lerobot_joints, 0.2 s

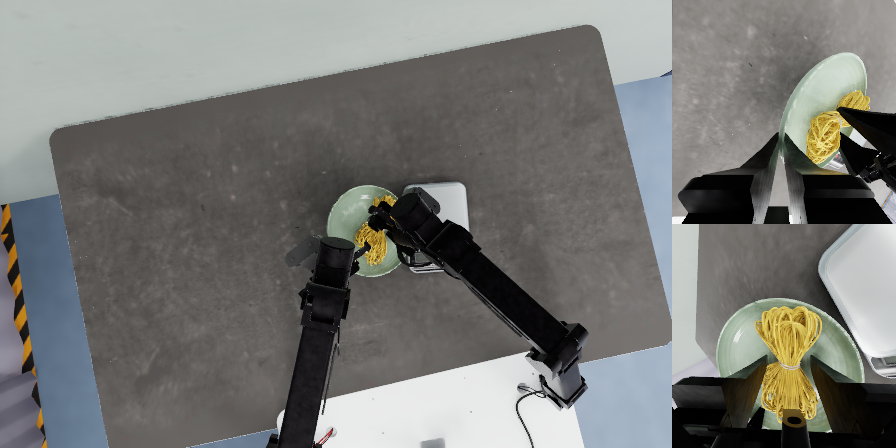R joints 33 126 116 -52 -11 80, 442 11 106, 25 41 -88, -65 -59 -47, 57. L joints -24 107 100 -62 2 -49, 395 116 138, 26 -16 -95, 37 -89 25, 6. Camera 419 116 1171, 5 -1 -100, -23 -97 0
{"right_j1.pos": 33.5, "right_j2.pos": 126.3, "right_j3.pos": 116.4, "right_j4.pos": -51.5, "right_j5.pos": -10.8, "right_j6.pos": 80.0, "right_grip.pos": 65, "left_j1.pos": -23.5, "left_j2.pos": 107.3, "left_j3.pos": 99.7, "left_j4.pos": -61.7, "left_j5.pos": 1.7, "left_j6.pos": -48.9, "left_grip.pos": 7}

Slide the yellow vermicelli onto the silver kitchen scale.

{"right_j1.pos": 33.6, "right_j2.pos": 126.1, "right_j3.pos": 116.0, "right_j4.pos": -50.8, "right_j5.pos": -10.5, "right_j6.pos": 80.0, "right_grip.pos": 63, "left_j1.pos": -23.5, "left_j2.pos": 107.3, "left_j3.pos": 99.7, "left_j4.pos": -61.7, "left_j5.pos": 1.7, "left_j6.pos": -48.9, "left_grip.pos": 0}
